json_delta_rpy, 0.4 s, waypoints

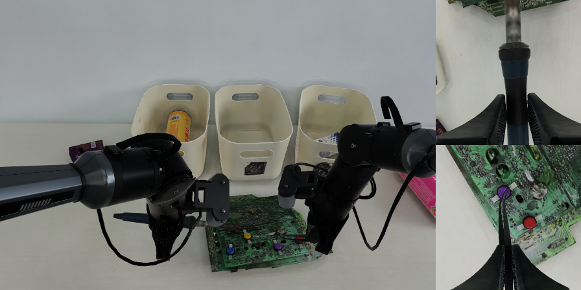R 283 -155 106, -3 17 -98, 94 -34 -9, 6. L 293 110 138, 32 13 -94, -95 0 -32, 18. Camera -45 17 624, 74 1 -67, 0 -100 0

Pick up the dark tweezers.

{"right": {"position": {"x": 68.6, "y": 11.9, "z": -14.7}, "rotation": {"roll": 12.4, "pitch": -7.0, "yaw": 17.3}, "grip": 0.00}, "left": {"position": {"x": 54.7, "y": 30.4, "z": -50.2}, "rotation": {"roll": -18.7, "pitch": 11.8, "yaw": -3.5}, "grip": 0.00}}
